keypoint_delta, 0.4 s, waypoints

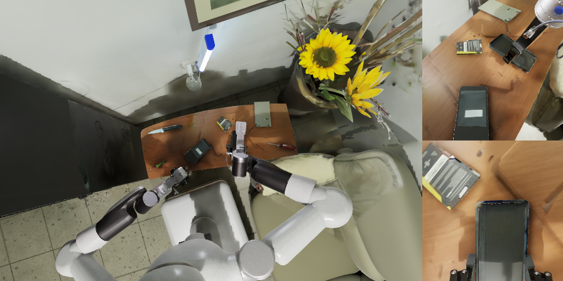R 101 1292 73, 3 94 35, 100 -1 -8, 56. L -125 1213 -40, 53 72 45, 65 0 -76, 13. Camera 1308, -1 100 8, 100 1 0

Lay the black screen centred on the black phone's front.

R501474499510500496485500501 L500500500497500503503500497
